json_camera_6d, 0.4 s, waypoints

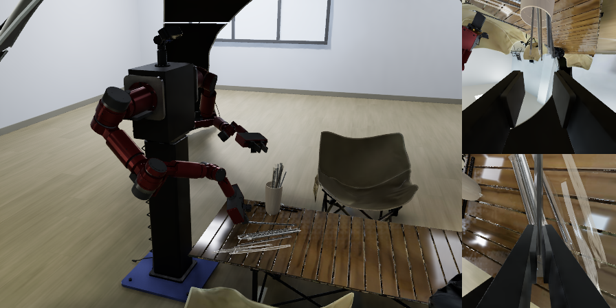R 59 284 1762, 39 74 55, -2 60 -80, 4. L 158 -23 2075, 49 49 -72, 84 -3 55, 31. Camera 976, 0 -94 -34
{"right": {"position": [0.059, 0.284, 1.762], "rotation": [0.923, -0.297, -0.246, -0.018, 0.602, -0.798], "gripper": 0.004}, "left": {"position": [0.158, -0.023, 2.075], "rotation": [-0.244, 0.874, 0.421, 0.837, -0.029, 0.546], "gripper": 0.031}}

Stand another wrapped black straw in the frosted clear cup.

{"right": {"position": [0.073, 0.215, 1.766], "rotation": [0.877, 0.000, -0.481, -0.288, 0.801, -0.526], "gripper": 0.003}, "left": {"position": [0.158, -0.024, 2.075], "rotation": [-0.245, 0.874, 0.420, 0.837, -0.029, 0.547], "gripper": 0.029}}
